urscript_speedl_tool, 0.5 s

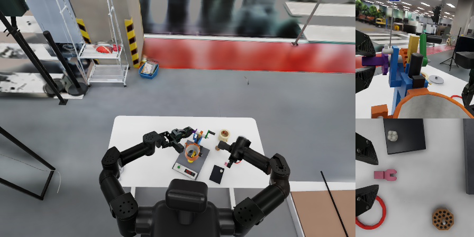R 405 1364 537, 0 100 0, 51 0 86, 38. L 125 1184 702, 80 34 50, -18 92 -35, 16. Camera 1399, 2 83 56, 100 -2 0

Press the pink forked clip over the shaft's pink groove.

speedl(in_tool([0.000, 0.000, 0.031, 0.00, 0.00, 0.00]), a=5) # right
rq_move(156) # right
speedl(in_tool([0.000, 0.000, 0.000, 0.00, 0.00, 0.00]), a=5) # left
rq_move(255) # left
